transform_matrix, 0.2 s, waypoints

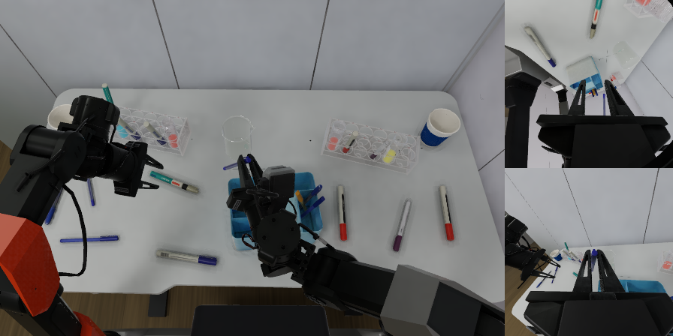R 302 15 290, 95 31 0, 30 -91 -29, 9. L 316 194 201, 20 -42 -89, 94 -17 30, 32. Camera 5 -5 853, 45 1 -89, 1 -100 -1
right matrix: 0.094 0.297 0.950 0.302 -0.275 -0.909 0.311 0.015 0.957 -0.291 -0.004 0.290; gripper: 0.009
left matrix: 0.278 0.939 0.203 0.316 0.892 -0.175 -0.416 0.194 -0.355 0.297 -0.886 0.201; gripper: 0.032

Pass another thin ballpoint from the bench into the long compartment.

right matrix: 0.141 0.319 0.937 0.292 -0.180 -0.923 0.341 -0.005 0.973 -0.217 -0.073 0.300; gripper: 0.000
left matrix: 0.217 0.959 0.184 0.306 0.932 -0.147 -0.330 0.224 -0.289 0.243 -0.926 0.183; gripper: 0.033
